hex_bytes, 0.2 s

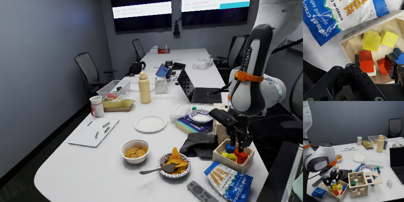R 322 518 585, 2 100 -6, -24 7 97, 45. Camera 626, -4 42 91, 100 8 0

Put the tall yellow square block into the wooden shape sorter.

80F7EA8458078018597B3
